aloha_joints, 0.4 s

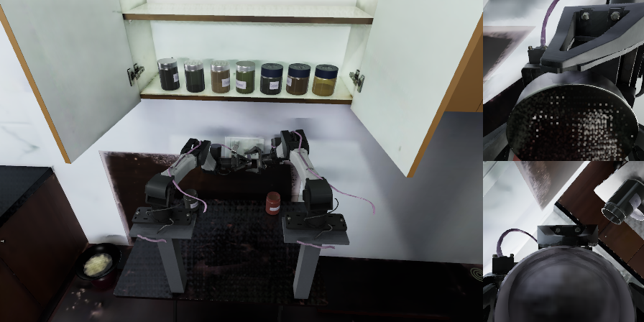R joints 9 180 127 8 -66 94, 549 -17 278, 14 94 -30, -75 -9 -66, 89. L joints -12 190 128 48 66 -35, 543 -14 275, 20 -98 -9, -64 -20 74, 76. Camera -650 -41 1141, 81 4 -58, 5 -100 0
[-0.212, 3.316, 2.236, 0.839, 1.150, -0.616, 0.85, 0.159, 3.147, 2.225, 0.136, -1.144, 1.642, 1.00]

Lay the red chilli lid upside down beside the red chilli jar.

[-0.199, 3.315, 2.237, 0.840, 1.144, -0.616, 0.40, 0.156, 3.144, 2.231, 0.141, -1.150, 1.648, 1.00]
